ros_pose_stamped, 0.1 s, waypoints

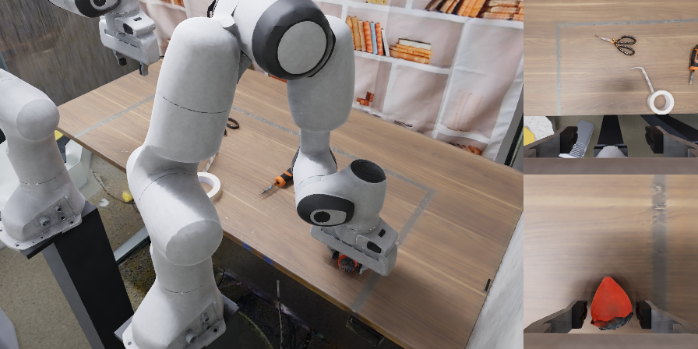R 303 -468 30, 0 0 -100, 0 -100 0, 54. L 323 242 303, -2 0 -100, -3 -100 0, 78. Camera -321 -679 845, 60 45 -66, 60 -80 1
right_pose: {position: {x: 0.3035, y: -0.4683, z: 0.0298}, orientation: {x: -1.000, y: -0.001, z: 0.000, w: 0.001}}
right_gripper: {position: 0.0540}
left_pose: {position: {x: 0.3233, y: 0.2419, z: 0.3032}, orientation: {x: 1.000, y: -0.014, z: -0.011, w: 0.002}}
left_gripper: {position: 0.0777}

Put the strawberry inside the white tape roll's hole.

right_pose: {position: {x: 0.3027, y: -0.4666, z: 0.0328}, orientation: {x: -1.000, y: 0.002, z: 0.000, w: -0.001}}
right_gripper: {position: 0.0481}
